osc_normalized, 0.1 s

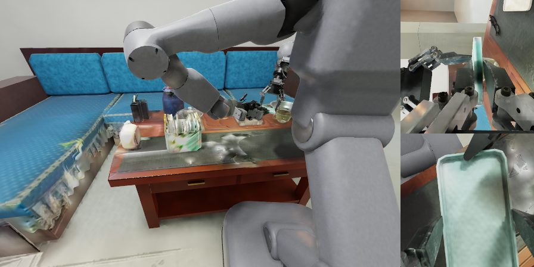R 320 76 223, -43 28 -86, 33 93 13, 73. L 257 98 231, 43 -88 -22, -12 19 -97, 13. Camera -485 389 550, 85 5 -53, 6 -100 0

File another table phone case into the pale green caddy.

[0.000, 0.000, 0.000, 0.000, 0.000, 0.000, -0.35, 0.000, 0.002, 0.000, 0.000, 0.000, 0.000, 1.00]
